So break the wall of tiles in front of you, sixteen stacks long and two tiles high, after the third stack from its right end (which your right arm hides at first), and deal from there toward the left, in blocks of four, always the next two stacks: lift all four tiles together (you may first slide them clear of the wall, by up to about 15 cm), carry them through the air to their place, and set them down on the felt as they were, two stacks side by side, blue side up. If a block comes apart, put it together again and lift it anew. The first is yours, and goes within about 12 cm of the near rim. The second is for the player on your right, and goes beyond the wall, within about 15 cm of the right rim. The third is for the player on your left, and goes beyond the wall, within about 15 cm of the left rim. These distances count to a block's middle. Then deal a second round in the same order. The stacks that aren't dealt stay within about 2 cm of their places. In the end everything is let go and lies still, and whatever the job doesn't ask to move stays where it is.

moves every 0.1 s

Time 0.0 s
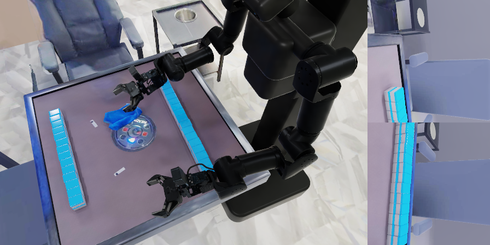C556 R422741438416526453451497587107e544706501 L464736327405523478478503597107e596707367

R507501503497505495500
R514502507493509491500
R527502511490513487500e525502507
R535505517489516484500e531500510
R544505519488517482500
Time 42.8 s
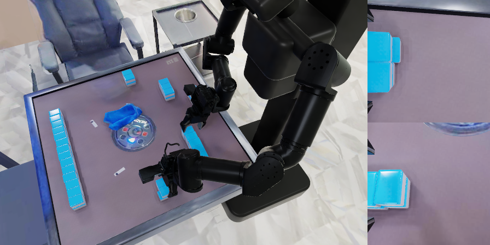C556 R507762418476596490589526536076e543707496 L480772353477597489458500591092e563684339

L499471499502491501500
L500482498507474503496
L501492496511457506500
L507502497514451506500
L507504499515449506500
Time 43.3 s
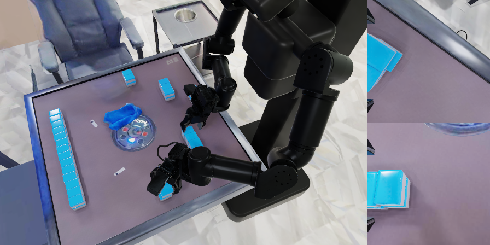C556 R507762418476596490589526536076e543707496 L480763350476596488412483544089e574692342

L506503501514448505500e519531539
L505503501514448505500e511528545
L504503502514454506500
L504502500511461505500
L502501501506479503500
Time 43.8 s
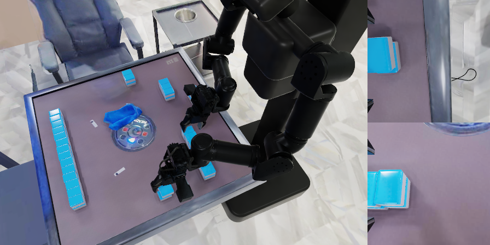C556 R507762418476596490589526536076e543707496 L481763349476596488411474463089e578702360

L501501503503495501500
hold
hold
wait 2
L500507499502500495500
L499515499504500491500
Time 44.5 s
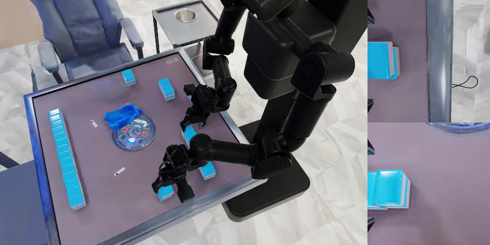C556 R507762418476596490589526536076e543707496 L482766349481598491411479459089e576702361

L497518499505500489500
L497519500505501489500e472485491
L497514500503501492500e477486489
L497510495500501494500
L498510498501501495500
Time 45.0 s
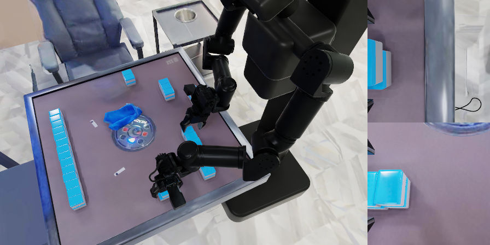C556 R507762418476596490589526536076e543707496 L482774349496600498409495459089e565697359

L498509500502501496500
L498505500
L498504500e493493494
L498505501e494493493
L499503496
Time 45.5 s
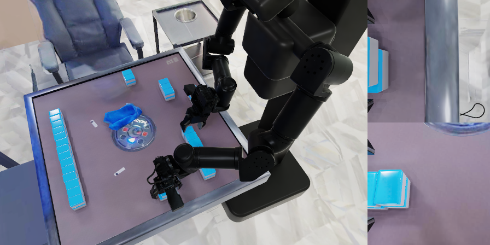C556 R507762418476596490589526536076e543707496 L482778350499600500409500459089e561694358

L499501498499500499485
L499500499500500499485
L498499501500500500490
hold
hold
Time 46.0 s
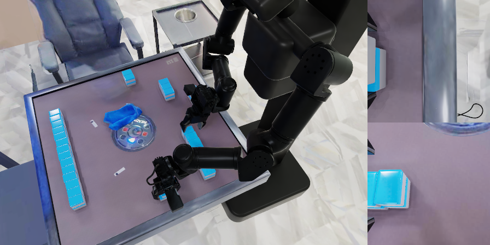C556 R507762418476596490589526536076e543707496 L482779349500600500409500459074e560694358

hold
hold
L500498500500500500492
L500498500500500500492
L500498499500500500488
L501498498500500500492e500496491
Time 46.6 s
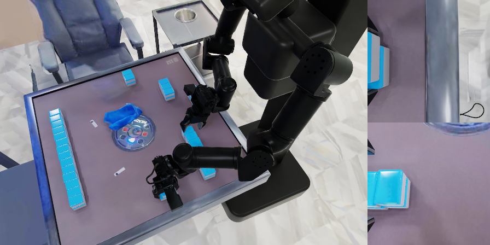C556 R507762418476596490589526536076e543707496 L481778350500600500409500459065e560694358

L501498498500500500487e500496490
L500497496498501500491
L499498499499500500489
L500498500500500500493
L500499499500500500495
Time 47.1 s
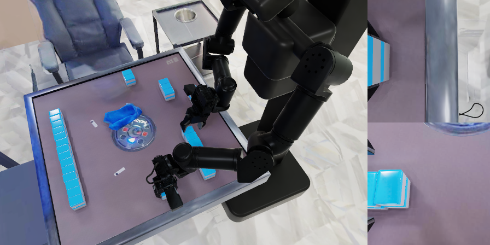C556 R507762418476596490589526536076e543707496 L481777350500600500409500459051e560693356

L501500499500500500495
L501500499500500500495e499496493
L501500499500500500505e499496493
L501500498
hold
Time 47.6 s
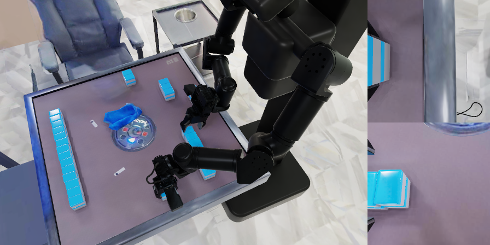C556 R507762418476596490589526536076e543707496 L481777349500600499408500460051e560692354

hold
hold
hold
hold
hold
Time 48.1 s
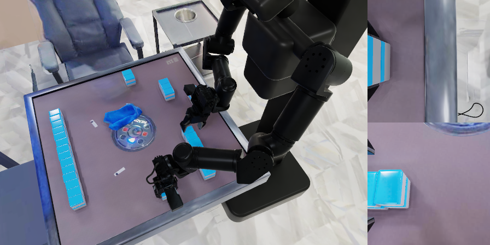C556 R507762418476596490589526536076e543707496 L481777349500600500409500460051e560692354

hold
R498511499503500495500 L500500500500500500520
R496521498505500490500 L500499500500500500520
R493524498505501488500 L500497499500500500519
R495525499506501487500 L500495499500500500508
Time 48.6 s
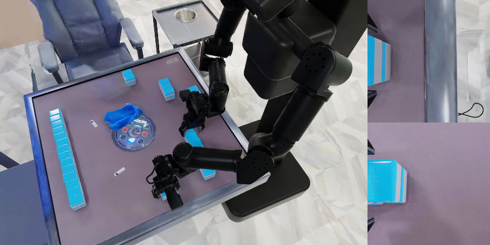C556 R507771418491600496592509538076e540707492 L482776349500600500409500460073e561692353

R496519500505501490489e481496488 L500489500
R496512500502501494489e480495493 L499483500
R494505500501499499479 L499473500496500508500e518499480
R495503502501500501484 L499466499493500515500e529502476
R498501501501500501485 L501469502493502515500
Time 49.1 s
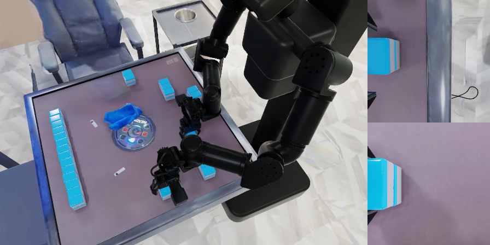C556 R507776418499600500593501537052e534705489 L480763348486599493410485459075e568692346

R500500501500500500492e486496501 L501475503494501515500
R500499500500500500495e482494501 L502487502497500508500
R497499501501499501495 L503498502
R496499500500500500495
R495499500500500500505
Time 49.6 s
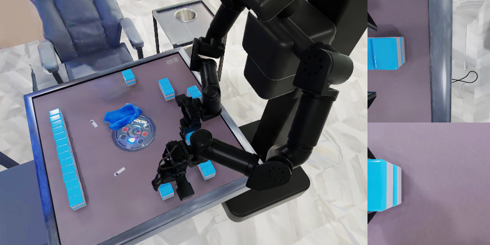C556 R506776417499600500593501538051e530704488 L481759349477597490412475461075e574693344

R489498498e483494498
R484498496e479492495
R476497493
R476499493
R477499491 Le499496495
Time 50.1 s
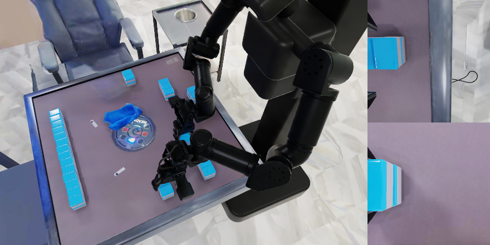C556 R499776415499600501592500538051e524702486 L481758349477597490412474460075e574693344

R477498490e482490490 Le499496495
R480498492e481490491 L499498499
R480497494
R489499497500501501522
R495499498500501500522
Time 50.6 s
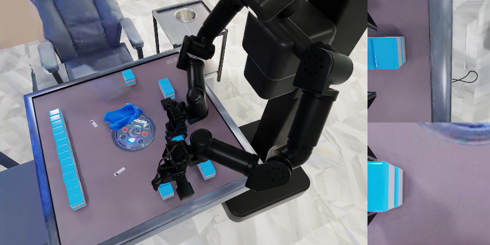C556 R491775412499600500592501538063e519699482 L481758349477597490412474460075e573692343

R498496500498501503525e492496504
R498492500497501507513e494497509
R498481502496500512513
R500472502494500514508
R506478503497493511515
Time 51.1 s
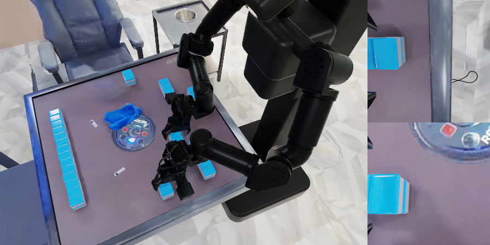C556 R490766411481598492590521538088e517697487 L481758349477597490412474460075e573692343

R508487505500487509512
R503494505505471507508
R501500504511457505500
R494500507513452506500 Le499496495
R493499506513450506500 Le499496495
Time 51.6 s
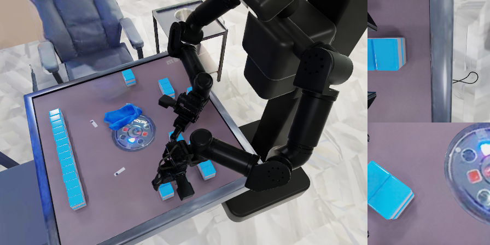C556 R493764411477597490541519589099e505689495 L481758349477597490412475460075e573692342

R491498505513451507500
R491498504513451507500e472468500
R491498504511457506500e477473496
R491498503509464504500
R493498502505482502500
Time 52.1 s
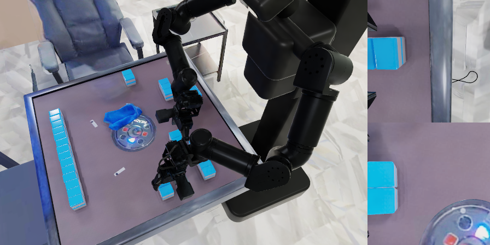C556 R493764412477597490465501594099e494676495 L481758349477597490412475460075e573691342

R493497500501497501500
hold
R501501501
hold
R501501501
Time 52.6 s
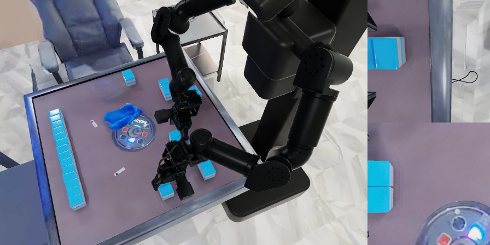C556 R491764412475596490462500592099e492674494 L481758349477597490412474460075e573691342

hold
hold
hold
R500512501
R500524501
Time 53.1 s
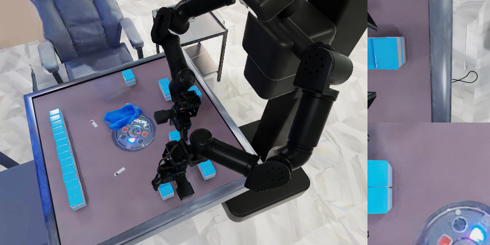C556 R490766412476596490462500593099e493675493 L481758349477597490412474460075e573691342

R501531502
R502532501
R502525501
R503518501
R502509500500500500487
